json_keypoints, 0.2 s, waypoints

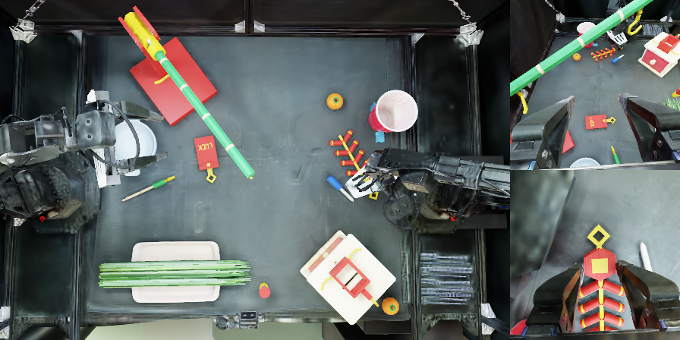R 27 -308 15, -18 -11 -98, -49 87 -1, 38. L 94 155 342, 13 -86 -50, -99 -14 -1, 56. Camera -6 4 1005, 6 -2 -100, 0 -100 2
{"right": {"points": [48.6, -294.5, 132.4, 41.5, -333.7, 15.5, 13.1, -282.6, 14.7]}, "left": {"points": [79.3, 258.4, 401.6, 56.8, 150.1, 341.6, 131.9, 160.8, 342.1]}}

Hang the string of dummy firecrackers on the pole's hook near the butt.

{"right": {"points": [57.9, -289.9, 159.4, 35.3, -315.6, 44.0, 25.6, -298.1, 43.7]}, "left": {"points": [79.2, 258.6, 401.6, 56.5, 150.3, 341.6, 132.1, 161.0, 342.1]}}
